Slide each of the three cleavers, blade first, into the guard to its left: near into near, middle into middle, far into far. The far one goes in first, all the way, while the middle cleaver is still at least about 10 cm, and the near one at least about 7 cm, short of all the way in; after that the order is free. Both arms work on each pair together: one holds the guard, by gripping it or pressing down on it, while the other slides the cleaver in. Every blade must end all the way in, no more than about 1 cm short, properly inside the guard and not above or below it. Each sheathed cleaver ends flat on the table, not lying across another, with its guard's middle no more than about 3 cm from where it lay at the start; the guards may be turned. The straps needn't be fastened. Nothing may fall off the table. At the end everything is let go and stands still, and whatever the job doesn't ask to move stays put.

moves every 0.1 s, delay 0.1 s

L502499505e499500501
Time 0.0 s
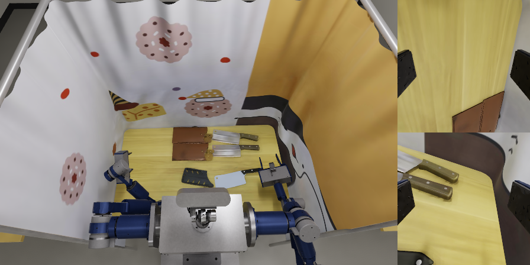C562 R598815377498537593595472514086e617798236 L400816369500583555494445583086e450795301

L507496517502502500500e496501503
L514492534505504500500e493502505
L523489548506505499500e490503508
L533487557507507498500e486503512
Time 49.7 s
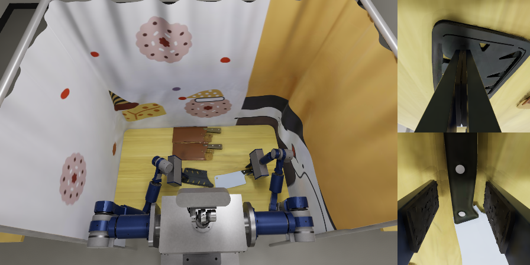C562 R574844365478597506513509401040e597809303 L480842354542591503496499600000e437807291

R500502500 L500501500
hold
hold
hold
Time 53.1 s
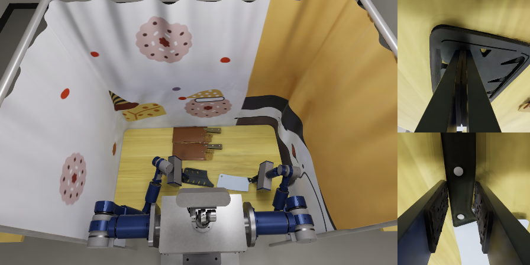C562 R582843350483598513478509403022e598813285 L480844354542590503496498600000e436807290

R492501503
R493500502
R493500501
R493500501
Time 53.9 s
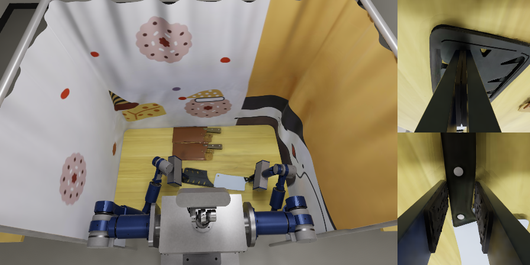C562 R577844351482597513478509403022e595813286 L480844354542590503496498600000e436807290

R495500501
R496500501
R496500501
R495500501
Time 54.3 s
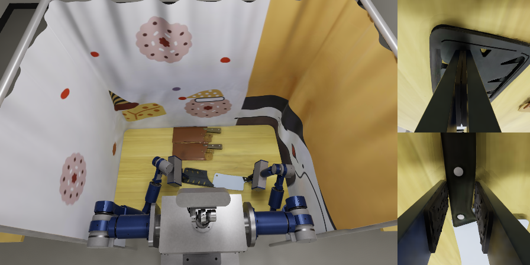C562 R575844352482597513478509403022e594813286 L480844354542590503496498600000e436807290

R495500501
R495500501
R496500501
R497500500
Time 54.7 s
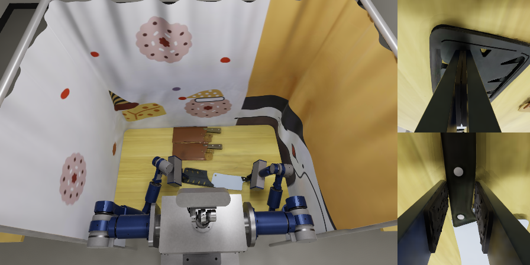C562 R573844352482597513478509403022e593813287 L480844354542590503496498600000e436807290

hold
Re505500501
Re505500501
hold
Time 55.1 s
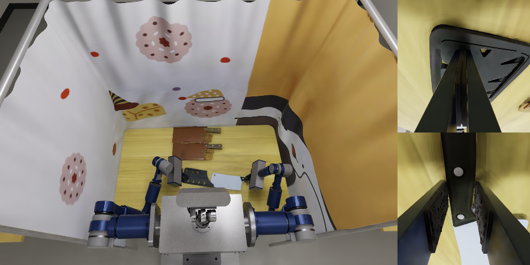C562 R572844352481597513478509403022e593813287 L480844354543590503496498600000e436807290

hold
hold
R494500501500501500490
R488500502
R486500502
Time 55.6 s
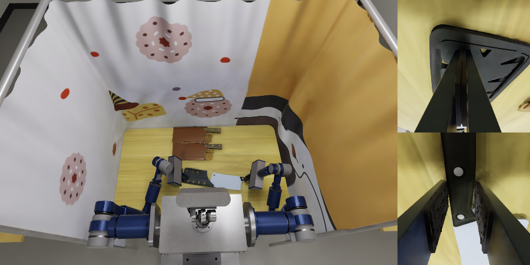C562 R570844352481597513478509403022e592813287 L480844354543590503496498600000e436807290

R486500502
R490500501500501501490
R491500501
R488500502
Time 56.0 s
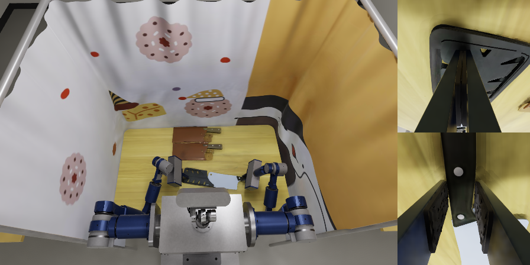C562 R566844353481597513477509403022e589812287 L480844354543590503496498600000e436807290

R485500502
R485500502
R490500501
R491499502
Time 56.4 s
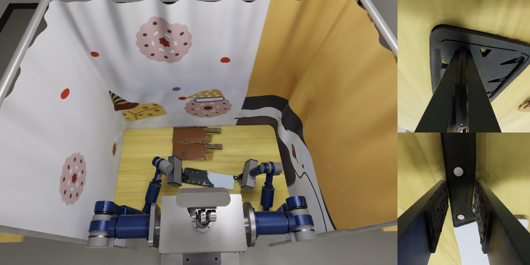C562 R561844353481597513476508403022e586812288 L480844354543590503496498600000e436807290

R488499502
R486500503500501500490
R485500503
R485499503
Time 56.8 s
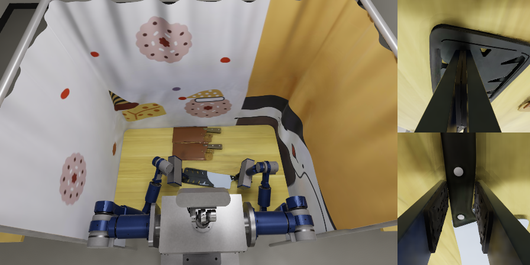C562 R556844354482597513476508403022e583811288 L480844354543590503496498600000e436807290

R486499503
R489500502
R489500502
R487500502
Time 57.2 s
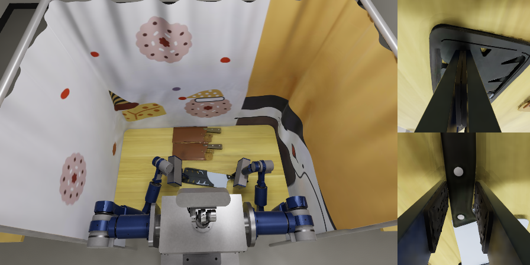C562 R550844355482597513475508403022e580811289 L480844354543590503496498600000e436807290

R485500503
R485500503
R486499503
R488499502
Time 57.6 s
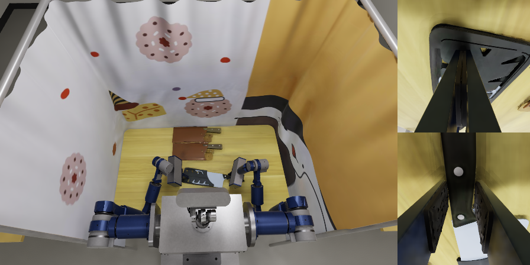C562 R544844355482597513475508403022e577810290 L481844354543590503496498600000e436807290

R489500502
R493500501
R494500501
R492500502
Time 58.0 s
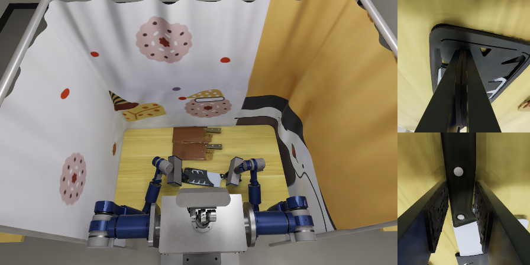C562 R541844356482597513475508403022e574809291 L481844354543590503496498600000e436807290

R491499502
R493499501
R494500501
R494500501
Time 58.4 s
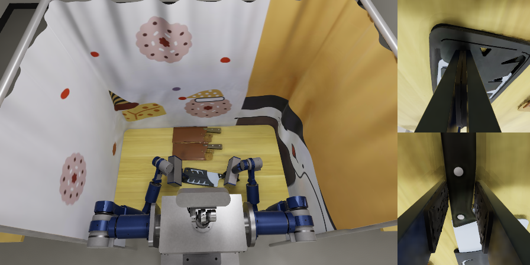C562 R537844356482597513475508403022e573809291 L481844354543590504496498600000e436807290

R494500501
R495500501
R495500501
R495500501
